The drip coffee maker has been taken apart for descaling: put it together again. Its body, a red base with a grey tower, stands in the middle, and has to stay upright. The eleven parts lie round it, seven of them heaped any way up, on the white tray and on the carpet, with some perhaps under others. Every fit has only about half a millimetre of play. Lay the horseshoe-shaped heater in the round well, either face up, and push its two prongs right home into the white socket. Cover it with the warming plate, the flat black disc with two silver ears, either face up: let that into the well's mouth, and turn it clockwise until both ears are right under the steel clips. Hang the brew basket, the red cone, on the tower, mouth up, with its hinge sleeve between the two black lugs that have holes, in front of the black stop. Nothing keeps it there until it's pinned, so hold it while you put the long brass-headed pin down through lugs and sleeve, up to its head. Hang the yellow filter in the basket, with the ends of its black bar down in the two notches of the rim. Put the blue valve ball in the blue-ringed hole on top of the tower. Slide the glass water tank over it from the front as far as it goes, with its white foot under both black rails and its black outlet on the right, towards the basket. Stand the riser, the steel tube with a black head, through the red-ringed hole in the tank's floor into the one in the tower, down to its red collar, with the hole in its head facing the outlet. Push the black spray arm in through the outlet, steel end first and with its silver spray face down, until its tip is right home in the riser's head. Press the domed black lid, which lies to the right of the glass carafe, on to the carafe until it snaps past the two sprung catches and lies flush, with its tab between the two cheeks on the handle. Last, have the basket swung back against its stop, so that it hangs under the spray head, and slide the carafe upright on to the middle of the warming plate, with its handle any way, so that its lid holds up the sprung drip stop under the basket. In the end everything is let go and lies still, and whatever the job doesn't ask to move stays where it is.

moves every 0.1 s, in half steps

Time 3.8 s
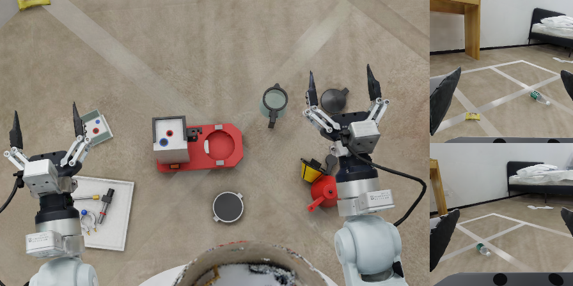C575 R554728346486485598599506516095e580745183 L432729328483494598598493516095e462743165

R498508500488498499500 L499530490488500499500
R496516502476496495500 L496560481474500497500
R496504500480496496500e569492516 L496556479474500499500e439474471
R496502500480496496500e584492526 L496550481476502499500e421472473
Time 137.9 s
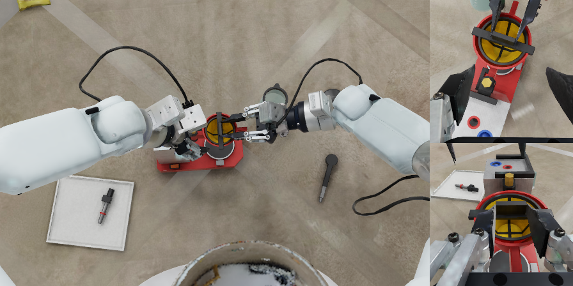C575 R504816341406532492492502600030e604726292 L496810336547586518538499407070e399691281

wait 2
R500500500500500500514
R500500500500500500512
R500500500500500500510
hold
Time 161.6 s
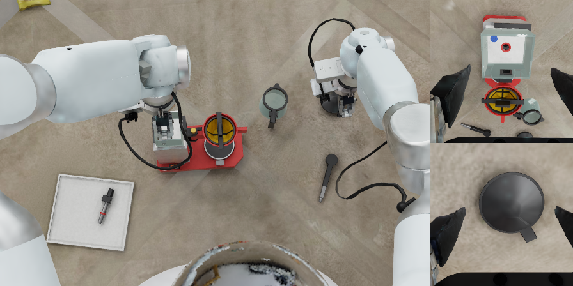C575 R578857372500600499483501599086e584722304 L476796340499600500491500600079e432652300

R498506502 L504490500
R498506502 L502494500
R498504500 L502496500
L502496502
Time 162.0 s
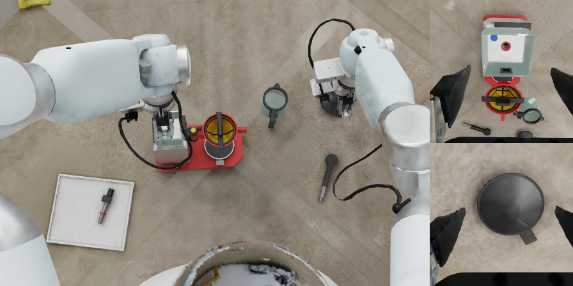C575 R578857372500600499483501599086e583723303 L476795340499600500491500600079e432652300

hold
L502496502
hold
hold
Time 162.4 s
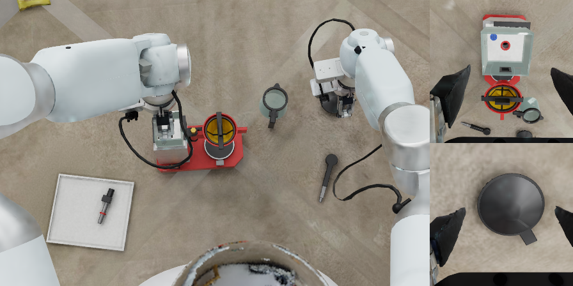C575 R578858372499600499483501599086e583723303 L476795340499600500491500600079e432652300

hold
hold
R500500500500500500460
R500500500500500500460
R500500500500500500460
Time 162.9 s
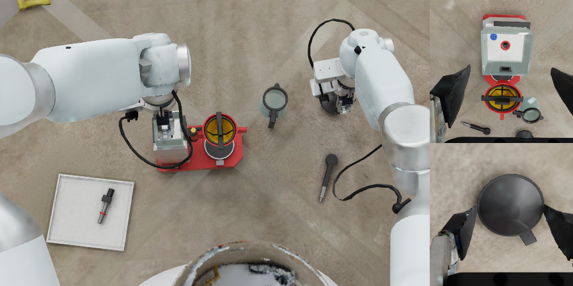C575 R577858372499600499483501599065e583723303 L476794340499600500491500600079e432651300

R500500500500500500460
R500500500500500500460
R500500500500500500460
hold
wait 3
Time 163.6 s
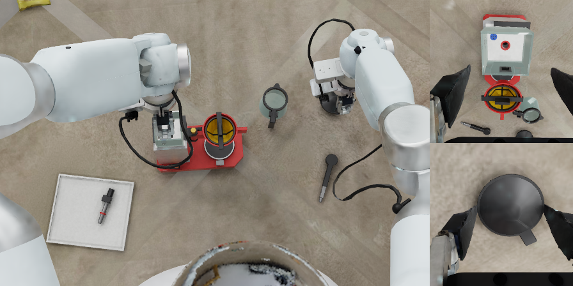C575 R577858372499600499483501599065e584723303 L476794340499600500491500600079e431651299

R498480500500504500490 L476500479502488500463
R496460500502510500490 L454500460504476498463
R492456503504508502490 L455502455502478498473
R480474500505512507490 L459506453502478498490e472480481
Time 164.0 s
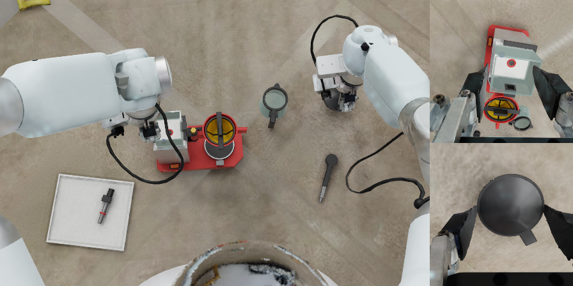C575 R578851373499600501491499600065e593717304 L468794334500600503475497597044e422651295

R474486497507522507490 L453510452504474498500e476476479
R484490498507522505490 L451512456502478500500
R484490496505522507490 L459524457500478498500
R482490496505526507490 L458536461502474498500e481506490
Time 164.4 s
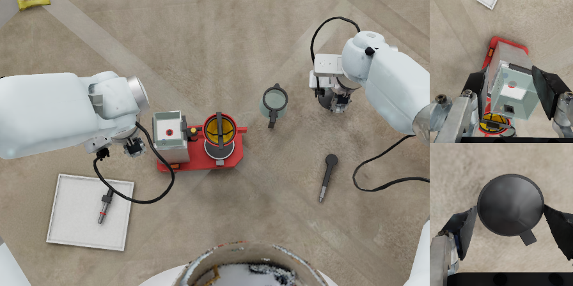C575 R574849372496600507509494599066e600716301 L459798327500600506458495590042e415649291

R486490498504522504490 L462540459500478498500e496502498
R482490496504520504490 L464544464502478498500
R484488500503526506490 L463552468504474498500
R486490496501522506490 L468552462500478498500e482532498
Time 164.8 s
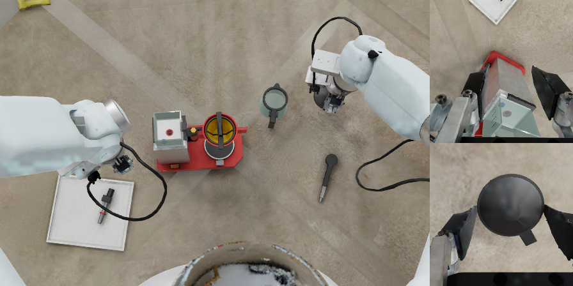C575 R571847372494599509525492597066e604716299 L452806322501600509444493582042e411653290

R488490499504522504490 L475552469500478496500e486534500
R486488498504526504490 L471558474502474496500
R486490498501524506490 L471556472500476498500
R484490500501524506490 L472556477502476498500
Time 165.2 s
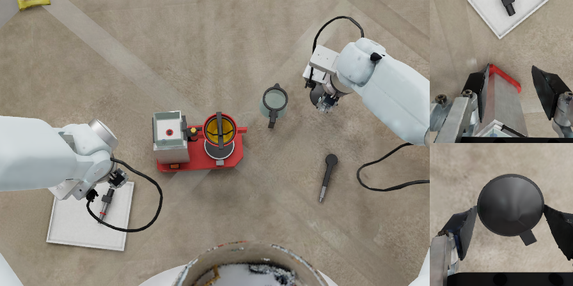C575 R569845372492599512541492591066e607717297 L447816316502600510430495571042e408661289

R486490498502526504490 L474562479504472496500
R486490498502522504490 L477558475500476496500
R484490498499522506490 L478556479500478496500
R486488500499526506490 L476560485504474496500
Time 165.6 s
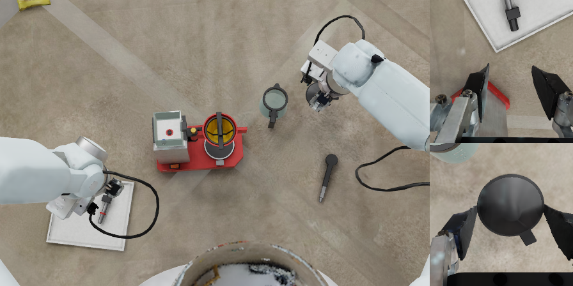C575 R566844372491599514558494582066e608719294 L443827313503599512418495557042e403671287

R490490501502524504490 L474556479502476496500
R492490501502522502490 L476558477500476496500e478556477
R492490499500524502490 L474562483502472496500
R494490499500520502490 L476556479502476496500
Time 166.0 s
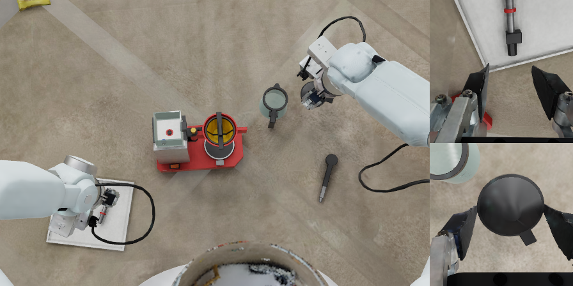C575 R562842372490598516574497567066e609714297 L438841308504599515408498538042e399684282

R492490501498522502490 L481558488502482496500
R488490499498530504490e494478515 L487568494500484498500
R490490503500520502490 L489554495500490500500
R484492498498522504490 L494524501
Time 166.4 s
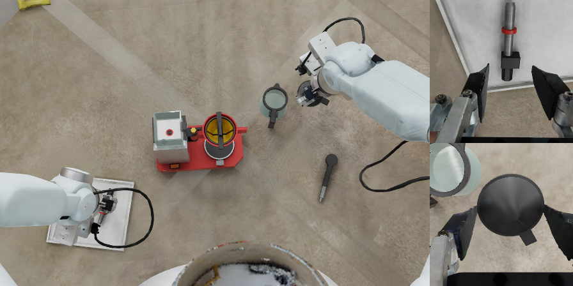C575 R560840371490598516584500554066e608711299 L435851306504599516404499530042e400693281

R480490498497532506490 L498506502
R474490499497534506490
R472492497495536506490e489502505
R474494497495536506490e487498511
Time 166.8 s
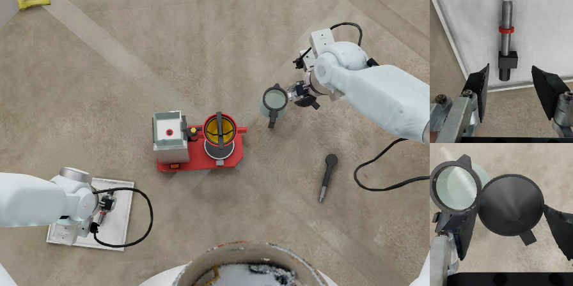C575 R555839371490598515596506526066e607713299 L435852307504599516404499529042e400693281

R476492501496534504490
R478494499494534501490
R474496501494536503490
R474498501494536503490e479502512
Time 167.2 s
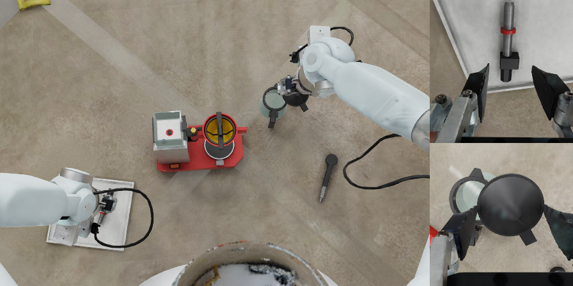C575 R550838370491599513600509499066e603715300 L435852307504599516404499529042e400693281

R478498499494536501490e478500514
R482496502494534499490
R480498502494536501490
R478500501492536501490
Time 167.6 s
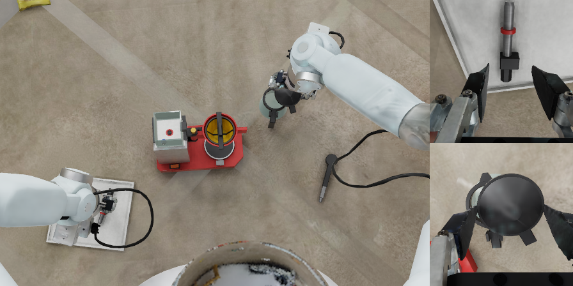C575 R546837370494599510595509471066e598716302 L435852307504599516404499529042e400693281

R478500499492536499490
R478500501490536497490
R478500499490534497490
R488500503494520497490
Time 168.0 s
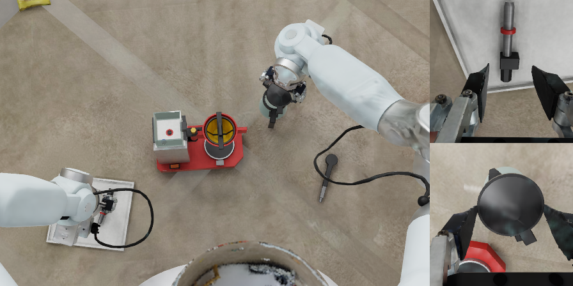C575 R541837370497600504586505449066e591720303 L435852307504599516404499529042e400693281

R496506502496510498490e481522492
R500512500496510498490e481528490
R492516497496512502490
R496514500496510500490
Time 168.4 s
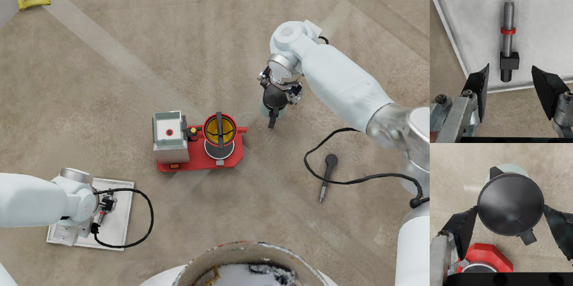C575 R540840369498600502582503443066e587723302 L435852307504599516404499529042e400693281

R498512500496510498490
R498510500498508498490
R500504500
Re497510494
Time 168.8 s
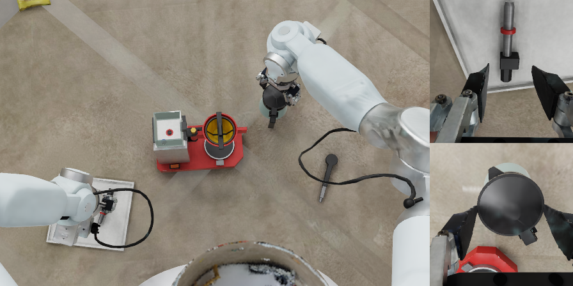C575 R539841370499600501579501439066e584724302 L435852307504599516404499529042e400693281

Re497510494
hold
hold
hold
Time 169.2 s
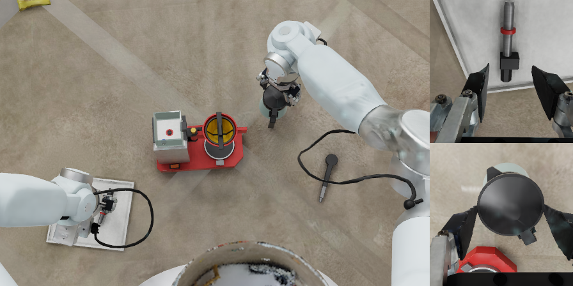C575 R539841369499600500579501439066e584725302 L435852307504599516404499529042e400693281

hold
hold
hold
hold
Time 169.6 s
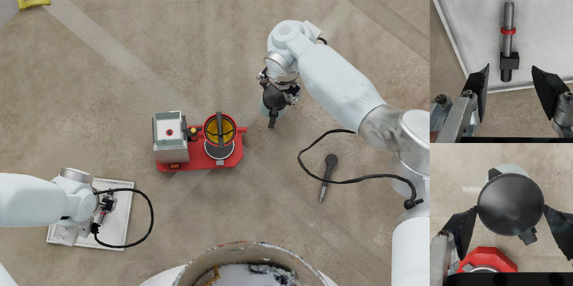C575 R539841370499600501579501439066e584725302 L435852307504599516404499529042e400693281

hold
R498504498
R498506496
R498504496
hold
R502506502
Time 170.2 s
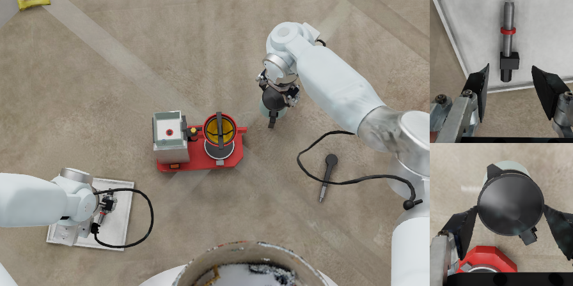C575 R539842369499600500579501439066e584726301 L435852307504599516404499529042e400693281

R502512502
R502510500
R500504498
hold
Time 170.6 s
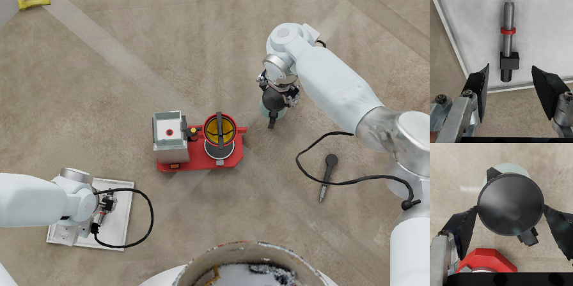C575 R539843369499600500579501439066e583726301 L435852307504599516404499529042e400693281

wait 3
R500506500
R500510498
R500514496
R500514496
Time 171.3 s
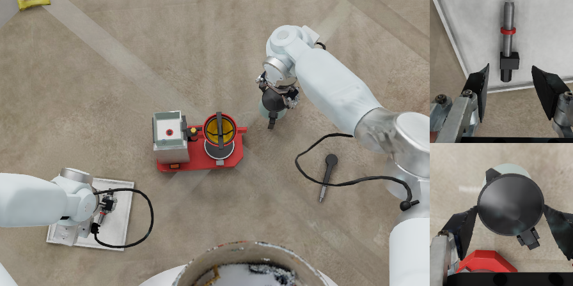C575 R539845369499600501579501439066e582727301 L435852307504599516404499529042e400693281

R500508498
R500506498
R500506496
R500506496
R500506496
R500506496
R500506496
R500506496
R500506496
R500506496
R500506496
R500506496
R500506496
R500506496500498500514
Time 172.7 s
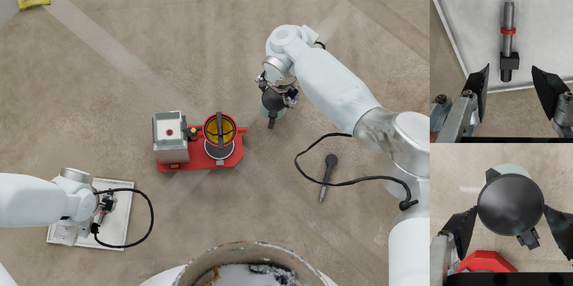C575 R539845369499600501580501439066e582727301 L435852307504599516404499529042e400693281

R500506496500498500514
R500506496498500500511
R502502500500500500505
hold
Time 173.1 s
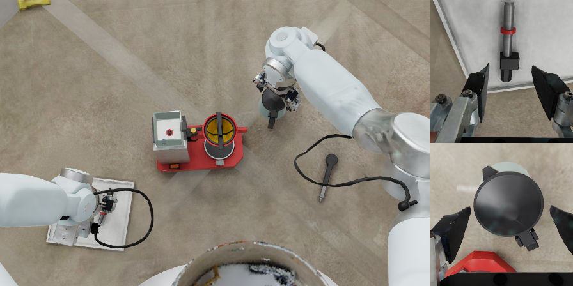C575 R539846368499600500580501440078e582727301 L435852307504599516404499529042e400694281

hold
hold
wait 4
R500474500 L500508502
R500454500 L500516502
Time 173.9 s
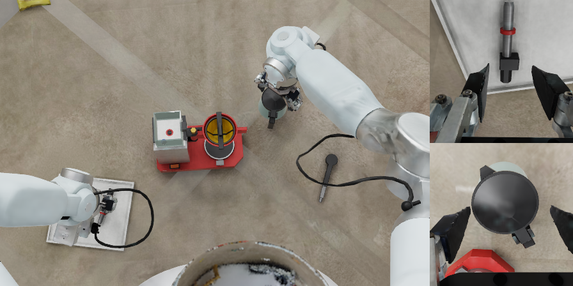C575 R540843368500600500580500440078e584726301 L435853307504599516404499530042e400694281

R496454504 L502516502
R492462501 L500512504
R494468499 L502510504
R496470502e509504495 L500508502
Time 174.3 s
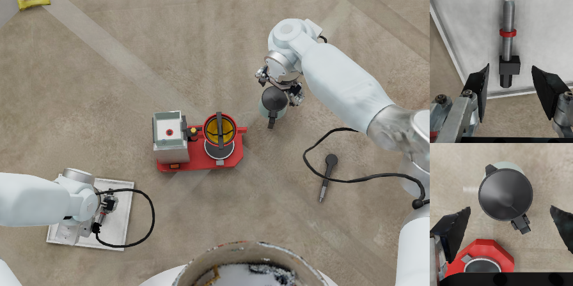C575 R540836368499600501580501440078e588724301 L435855307504599516405499530042e401696282

R496476502e507506493 L502506502
R494484497 L500506502
R498486498 L502506502
R498484498 L500506500
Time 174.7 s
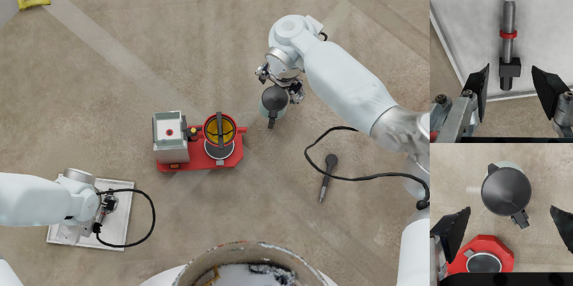C575 R539832368499600501580501440078e590724300 L435857307504599516405499530042e402697282

R498484500 L502504500
R496490500 L500506502
R498494500 L502506502
L500504502
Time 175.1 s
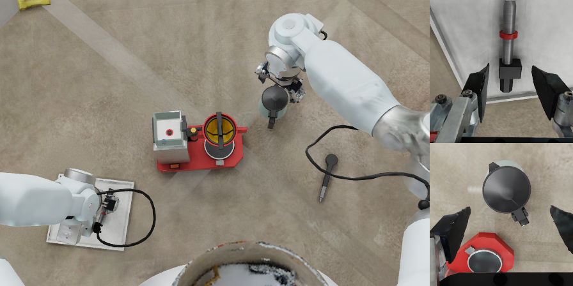C575 R539831368499600501580501440078e590724300 L435858308504599516405499530042e402698282

hold
hold
hold
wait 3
L500500500500500500460
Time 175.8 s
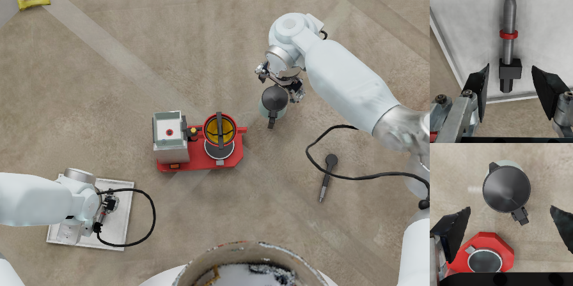C575 R539831368499600501580501440078e590724301 L435858308504599516404499529037e402698282

L500500500500500500460
L500500500500500500469
L500500500500500502479
L500500500500500502479
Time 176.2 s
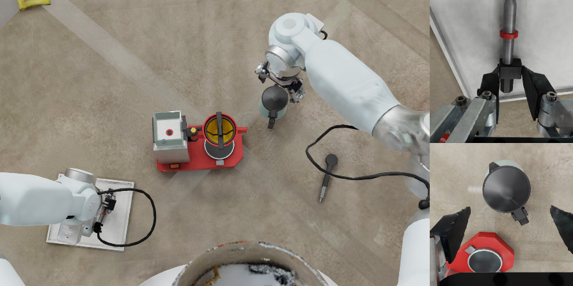C575 R539831368499600501580501440078e590724301 L435858308503599516404498529022e403698282

L500500500500500500479
hold
hold
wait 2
R497492494499486506460 L504470500500504500490
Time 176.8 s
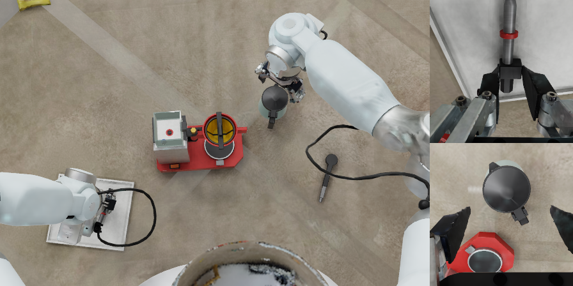C575 R539830368498600500581502442073e591724300 L436857307504599516405499530022e402697282

R491482487501472510460 L508440503500508500490
R495484493503480508464 L504452504500506500490
R493488493503478508483 L514454502496516500490
R491486489503470510494 L520444502494530501490
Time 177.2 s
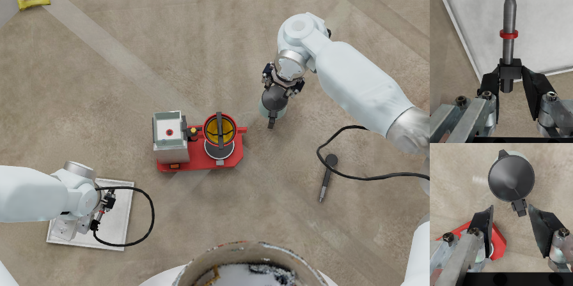C575 R537827366491600501590508457034e597722299 L438847308505599514408499540022e400689283

R497490492503480506500 L518450514498524502490
R495490493503480506500 L519452508498522500490
R489488491505474511500 L522444503496528500490e498452502
R497490494505478509500 L521444510498524500490
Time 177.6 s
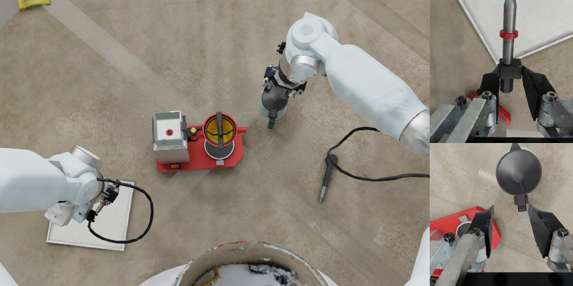C575 R536824365485599502595515473034e602720298 L442836310508599511417500556022e401679285

R497488490503476508500 L523444511498522500490
R491486487505472511500e526472503 L525438509496528500490
R495486491505478509500e523468507 L521448510498524500490
R499486488505476507500 L519448510498526500490
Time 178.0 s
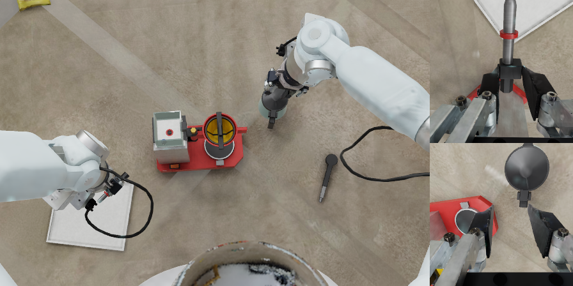C575 R535821363478597502597522490034e607715298 L447825312510599507429502570022e403669286

R492480483507470509500 L522440505496532498490
R494484485505480507500 L517452512498522498490
R497486490507478507500 L515454508498522500490
R492486485509472511500e515426524 L520442504498530498490
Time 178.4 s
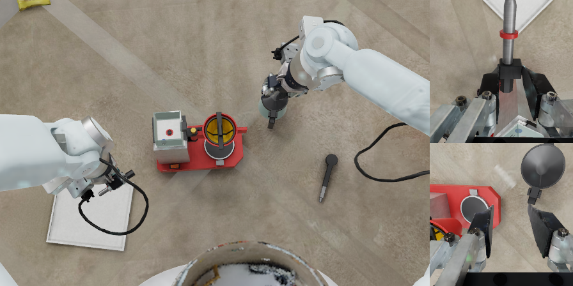C575 R532818361470595502595530509034e611706300 L452814313513599503445505583022e405660287

R503490488506478505500 L517452512500524498490e505464494
R505490489507478505500 L515454510498522498490
R496486485509472509500 L525442509498530496490
R499490488505480507500e505462509 L518452516502522498490
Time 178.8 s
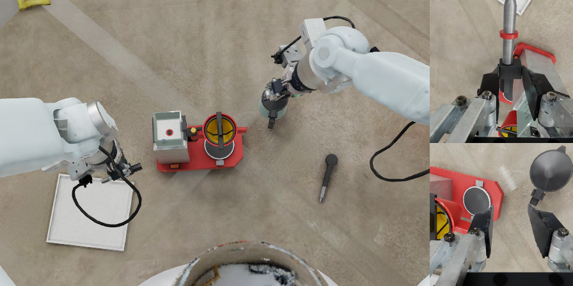C575 R532815359465594503591533525034e613698301 L456804315516599499460507592022e407652286

R497490490507482505500 L519456510500520498490
R495488487511476507500 L525446507498526498490
R494486483507478509500 L526442517500524498490
R496486485509478509500e503462506 L530444518500526496490
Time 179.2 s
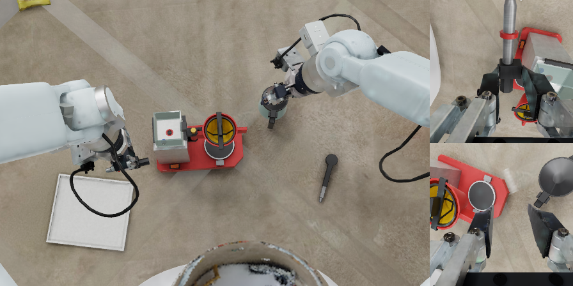C575 R531812357458591503583537542034e616693301 L462793317518598495479509597022e412644286

R493484487513474510500e503454508 L534442518501532494490
R501492488509480505500 L524456519502522496490
R498490486509480507500 L526458519502522496490
R494484483513474510500e506472501 L536452518501530494490
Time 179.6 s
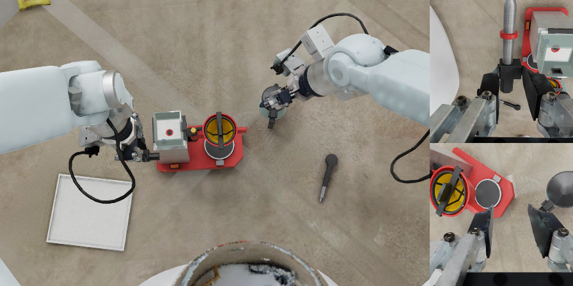C575 R530809355452588504572537559034e617687301 L469784319521597491499510600022e416638286

R496486485509482507500e499468506 L530460522503522494490e510484499
R500490486509480505500 L531466524503520494490e510490501
R496488485515474508500 L546460521501528492490
R497490490511482507500 L538468522503522494490
